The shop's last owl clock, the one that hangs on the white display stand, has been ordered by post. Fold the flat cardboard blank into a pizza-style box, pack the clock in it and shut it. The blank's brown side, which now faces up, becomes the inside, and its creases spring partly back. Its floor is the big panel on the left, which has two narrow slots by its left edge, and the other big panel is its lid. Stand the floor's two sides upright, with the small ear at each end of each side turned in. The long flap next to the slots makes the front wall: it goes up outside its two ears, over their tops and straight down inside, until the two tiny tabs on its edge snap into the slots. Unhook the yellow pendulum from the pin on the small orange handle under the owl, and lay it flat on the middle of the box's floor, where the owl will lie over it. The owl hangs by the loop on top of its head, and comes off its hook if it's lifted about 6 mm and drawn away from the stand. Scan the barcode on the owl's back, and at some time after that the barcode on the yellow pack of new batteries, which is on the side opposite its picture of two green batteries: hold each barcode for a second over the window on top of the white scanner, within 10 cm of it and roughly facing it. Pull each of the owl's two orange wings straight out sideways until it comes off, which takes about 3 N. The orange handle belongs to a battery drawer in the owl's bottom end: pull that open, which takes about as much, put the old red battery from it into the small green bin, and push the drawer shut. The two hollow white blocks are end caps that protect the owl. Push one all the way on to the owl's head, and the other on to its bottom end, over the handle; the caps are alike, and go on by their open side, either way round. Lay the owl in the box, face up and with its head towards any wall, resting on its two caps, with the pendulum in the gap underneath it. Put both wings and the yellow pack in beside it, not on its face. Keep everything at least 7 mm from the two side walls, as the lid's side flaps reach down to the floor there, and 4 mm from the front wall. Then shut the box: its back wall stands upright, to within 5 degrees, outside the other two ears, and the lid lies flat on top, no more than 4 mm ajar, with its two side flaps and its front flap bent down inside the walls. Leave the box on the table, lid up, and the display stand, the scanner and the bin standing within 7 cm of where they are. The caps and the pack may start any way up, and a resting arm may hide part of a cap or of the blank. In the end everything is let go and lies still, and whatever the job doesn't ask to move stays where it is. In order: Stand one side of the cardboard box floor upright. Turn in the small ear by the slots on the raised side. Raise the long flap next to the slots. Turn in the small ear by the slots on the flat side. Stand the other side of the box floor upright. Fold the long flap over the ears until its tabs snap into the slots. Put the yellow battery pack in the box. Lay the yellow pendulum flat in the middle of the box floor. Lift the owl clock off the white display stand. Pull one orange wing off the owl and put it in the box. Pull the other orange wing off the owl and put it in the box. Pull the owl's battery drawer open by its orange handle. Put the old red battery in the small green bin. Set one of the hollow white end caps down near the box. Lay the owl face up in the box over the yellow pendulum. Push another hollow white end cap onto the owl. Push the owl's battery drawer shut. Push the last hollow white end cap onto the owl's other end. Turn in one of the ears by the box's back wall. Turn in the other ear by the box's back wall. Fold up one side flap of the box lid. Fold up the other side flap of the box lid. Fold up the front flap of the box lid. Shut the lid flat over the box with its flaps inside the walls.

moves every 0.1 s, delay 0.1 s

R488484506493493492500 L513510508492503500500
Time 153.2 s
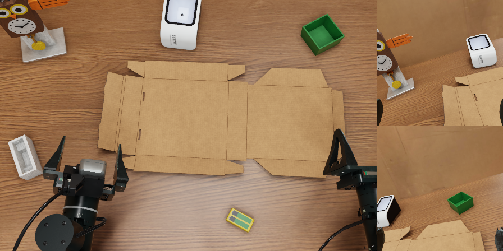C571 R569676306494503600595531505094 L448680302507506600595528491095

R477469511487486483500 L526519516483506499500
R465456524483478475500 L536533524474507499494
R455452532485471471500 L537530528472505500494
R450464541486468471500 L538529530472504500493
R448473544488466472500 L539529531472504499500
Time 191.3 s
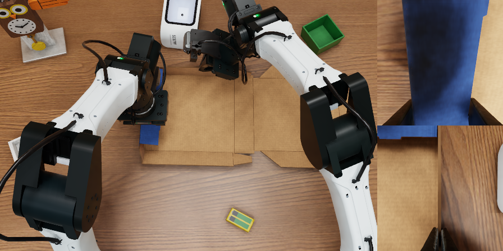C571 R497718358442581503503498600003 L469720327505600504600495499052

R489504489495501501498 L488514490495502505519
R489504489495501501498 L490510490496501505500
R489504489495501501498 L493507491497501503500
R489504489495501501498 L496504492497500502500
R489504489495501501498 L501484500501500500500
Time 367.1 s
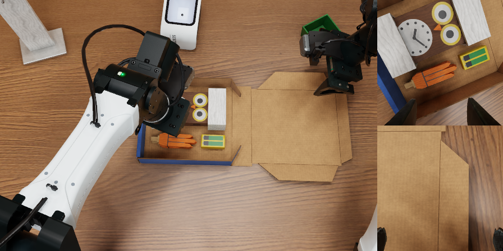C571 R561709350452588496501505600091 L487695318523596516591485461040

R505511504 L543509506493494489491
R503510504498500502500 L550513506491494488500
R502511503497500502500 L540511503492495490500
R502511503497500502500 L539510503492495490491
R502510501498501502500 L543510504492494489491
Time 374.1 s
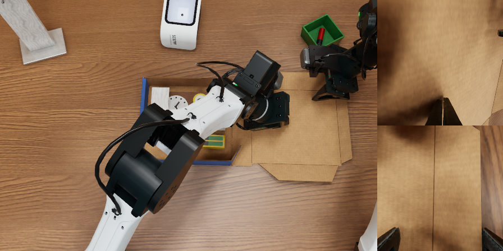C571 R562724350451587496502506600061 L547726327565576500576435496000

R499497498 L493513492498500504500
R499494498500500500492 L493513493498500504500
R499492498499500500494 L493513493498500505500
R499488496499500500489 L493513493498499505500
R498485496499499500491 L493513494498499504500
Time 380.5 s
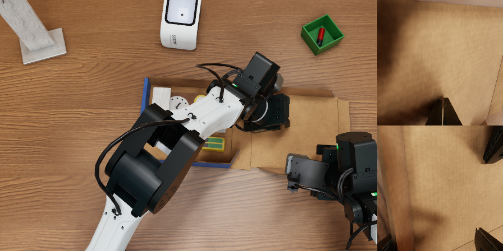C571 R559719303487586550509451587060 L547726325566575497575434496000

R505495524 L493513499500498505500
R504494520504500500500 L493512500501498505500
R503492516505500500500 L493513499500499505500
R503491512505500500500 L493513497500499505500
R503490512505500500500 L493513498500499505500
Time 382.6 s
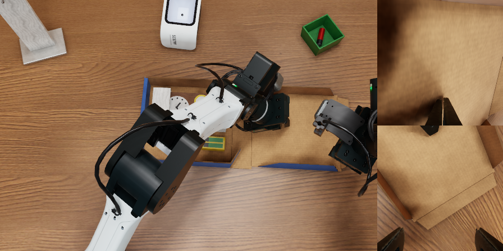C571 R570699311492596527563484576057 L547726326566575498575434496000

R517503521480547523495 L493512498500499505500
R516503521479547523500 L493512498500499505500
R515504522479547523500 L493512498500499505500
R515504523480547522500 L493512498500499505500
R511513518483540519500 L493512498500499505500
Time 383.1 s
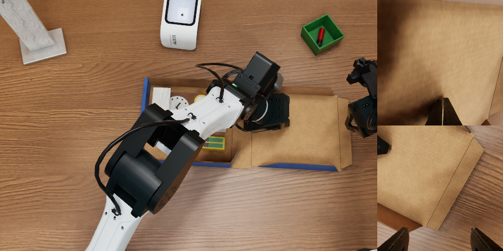C571 R579701321479598506595519526053 L547726326566575498575434496000

R506520514486533516500 L493512498500499505500
R500528506491522512500 L493512498500499505500
R497531503495514509500 L493512498500499505500
R495534498497508507500 L493512498500499505500
R494539491495505506500 L493512498500499505500
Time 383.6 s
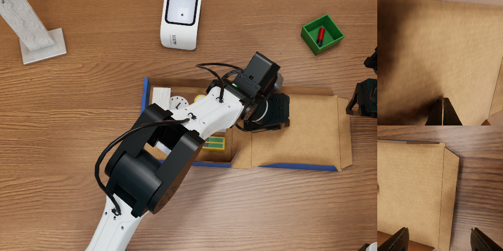C571 R580710327471595506596529498053 L547726326566575498575434496000

R494540489495503505500 L493512498500499505500
R494539489495502505500 L493512498500499505500
R494527488495502505500 L494512498500499505500
R495516488495501505500 L493512498500499505500
R496508490497501504500 L493512498500499505500
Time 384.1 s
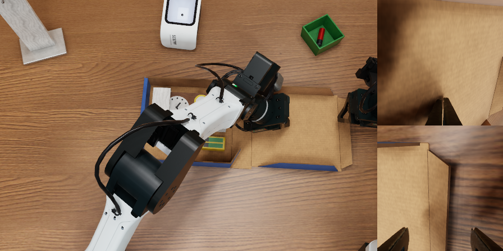C571 R580722326470595504595530495053 L547726326566575498575434496000

R496506491498501504500 L494512498500499505500
R496506491498501504500 L493512498500499505500
R496506490497501504500 L493512498500499505500
R497503493498501503500 L493512498500499505500
R498502496 L493512498500499505500
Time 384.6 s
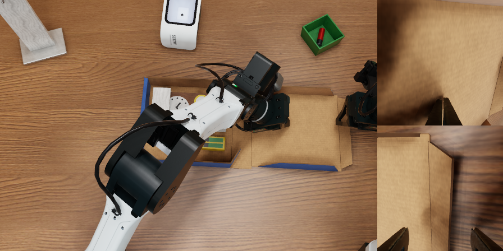C571 R579723325468595503594532495053 L547726326566575498575434496000

R499502497 L493512498500499505500
R500501498 L494512498500499505500
L494512498500499505500
L493512498500499505500
L493512498500499505500
L493512498500499505500
L494512498500499505500
L493512498500499505500
L493512498500499505500
R496500501 L493512498500499505500
R492500503 L493512498500499505500
R489499503499499498492 L493512498500499505500
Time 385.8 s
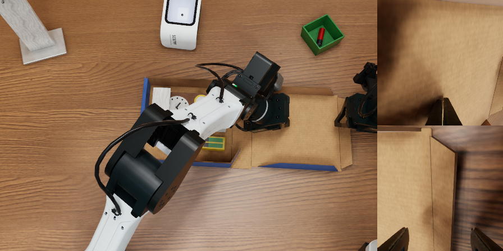C571 R579723324467594502594533493053 L547726326566575498575434496000

R487499504500499496492 L494512498500499505500
R488499504499499487482 L494512498500499505500
R492498504499499478485 L493512498500499505500
R495498502499500472474 L493512498500499505500
R493496503500500471481 L494512498500499505500
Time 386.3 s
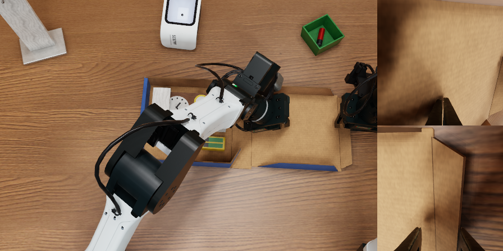C571 R578725325482598499598518493026 L547726326566575498575434496000

R490495503501500477479 L493512498500499505500
R489497503502500482486 L493512498500499505500
R491501502501500489491 L494512498500499505500
R496505501501501493495 L494512498500499505500
R500505501500501495500 L494512498500499505500
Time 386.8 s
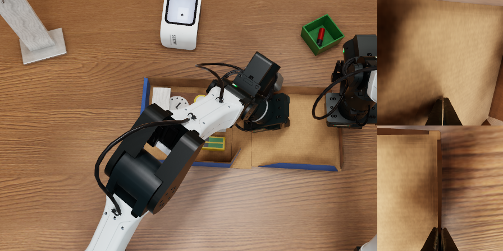C571 R575723325507600499600493494003 L547726326566575498575434496000

R501505500500500496500 L494512498500499505500
R501505501500500496500 L494512498500499505500
R501505501500500496498 L494512498500499505500
R501505501500500496518 L493512498500499505500
R501505501500500496518 L494512498500499505500
R501504500500500496512 L494512498500499505500
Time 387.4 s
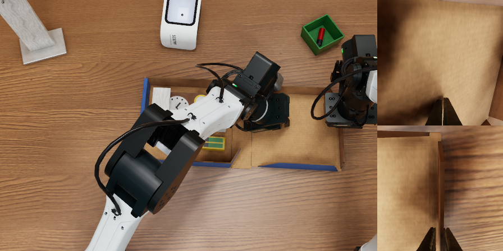C571 R576724325507600499600493494013 L547726326566575498575434496000

R501499501501499496500 L494512498500499505500
R500497502 L494512498500499505500
R500497502 L494512498500499505500
R500497502501500500516 L494512498500499505500
R499497502501500500516 L494512498500499505500
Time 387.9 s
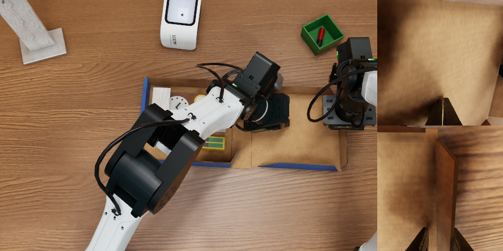C571 R576725325511599499599489494028 L547726326566575498575434496000

R499497502501500500508 L493512498500499505500
R500497502 L494512498500499505500
R500497501 L494512498500499505500
R500497501 L494512498500499505500
R498493502501500509512 L489498496500499505514
R495488501502500519512 L484485493500499505509
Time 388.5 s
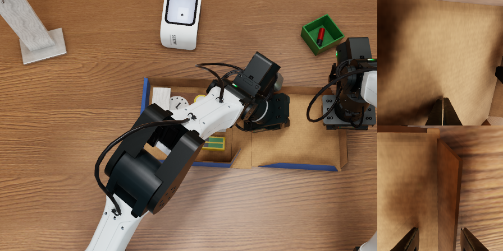C571 R576725325511599499599489494042 L547726326566575498575434496003

R493481503504499530514 L479472490500500505513
R492473505505499538509 L479460493503500503507
R490471508507498538500 L489452493513511500515
R488471511509497536500 L500447494522523496511
R488478510508496526500 L510447495530534493512
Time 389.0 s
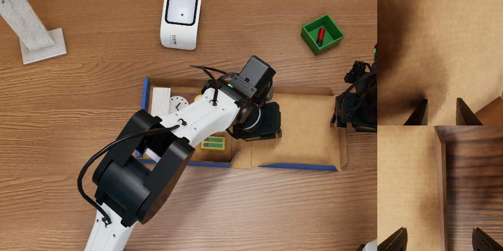C571 R576720323478598498597521490055 L539723318557582492582443496024

R490485510507496517500 L516452491533542493508
R492491508505497511500 L520457489535546493512
R494493506504498508500 L523455492537548491508
R496495506503499506500 L524452495539549490511
R498495505502499505500 L524451495539549490508
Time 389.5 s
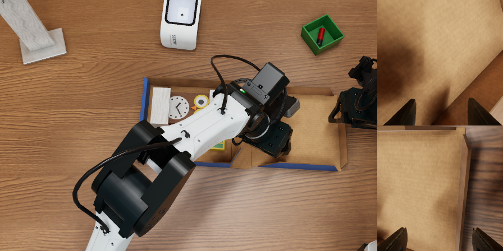C571 R573717325463593502593537494055 L542719308550585485562453437045

R499496504502500504500 L524450495539549489512
R500499502 L525450495538549489508
L524454494536545489510
L524459495533542489506
R500502500 L522470496525529490500
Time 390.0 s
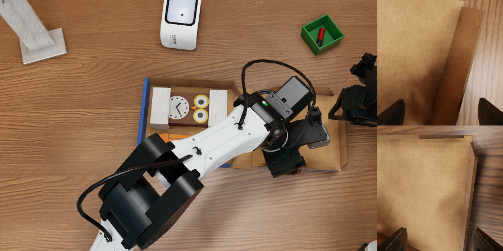C571 R573715326460591503591540495055 L547717300544589486511479403061

R501502500 L521480498518518490500
R501502499 L516480502512509491500
R501502499 L508480502507505493500
L507477505506503493500
L508475506505502493500
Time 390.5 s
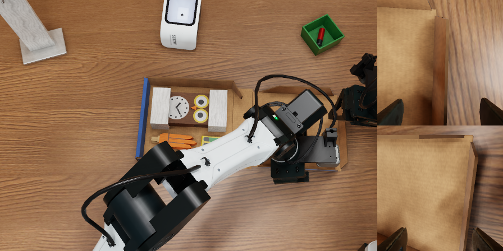C571 R573715326460591503591541495055 L550718298545589490496491401061

L508474506504502493500
L508474506504501493500
L508474505504501493500
L507477505503501494500
L505485503502500496500
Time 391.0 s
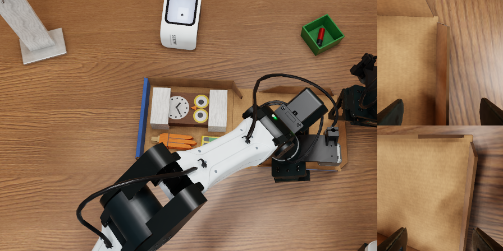C571 R573715326460591503591541495055 L551714299548587492494494400061

L504493502
L503496502
L503497502
L503497501
L501498501
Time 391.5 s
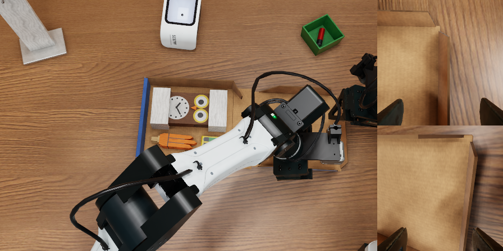C571 R573715326460591503591541495055 L552712299549587493494495400061

hold
hold
L501509498499500500500
L501517497498500501500
L498521495498500502500
L497527493497500504500
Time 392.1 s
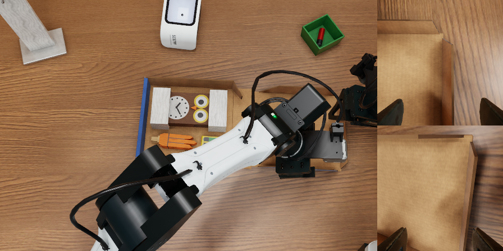C571 R573715326460591503591541495055 L554711300552585494494497400061

L497532492496500505500
L496536491495500506500
L495538490495500507500
L495537490495500507500
L497534490496500506500
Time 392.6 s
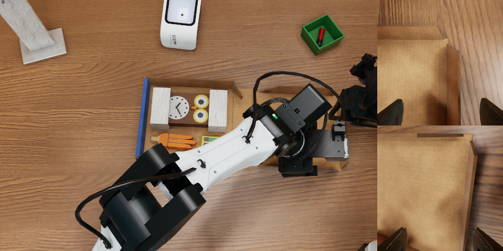C571 R573715325460591503591540495055 L556713301554584495494498400061

L498534491496500505500
L499534492497500505500
L496533491496500506500
L493532490496500507500
L493530491496500507500
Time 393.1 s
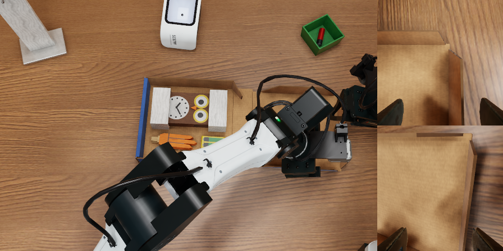C571 R573716325460592503591540495055 L558715302555583496494499400061

L492529491496500507500
L492528492496500507500
L492528492496500506500
L493524493497500506500
L494516494498500504500
L496508497
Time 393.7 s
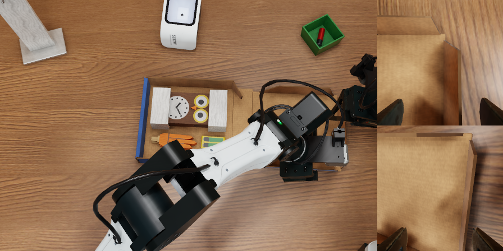C571 R573716325460592503591540495055 L557721300551586493494495400061

L497504499
L498502500
L498502500
hold
hold
